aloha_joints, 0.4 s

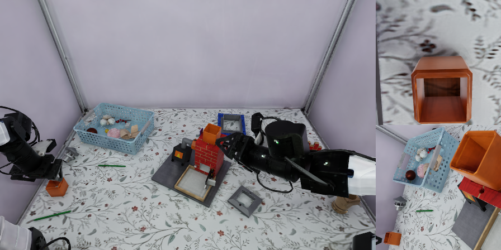R joints 58 71 46 2 14 60, 241 -82 244, 68 63 -37, 19 -64 -75, 66. L joints 20 81 54 -54 3 18, 246 484 96, 17 1 -99, 3 -100 -1, 85. Camera -184 17 678, 77 1 -64, 1 -100 -1
[0.350, 1.417, 0.941, -0.947, 0.044, 0.319, 0.91, 1.014, 1.235, 0.806, 0.030, 0.243, 1.042, 0.71]

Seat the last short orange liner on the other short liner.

[0.347, 1.410, 0.943, -0.956, 0.044, 0.318, 0.92, 0.937, 1.357, 1.121, -0.230, -0.061, 1.228, 0.78]
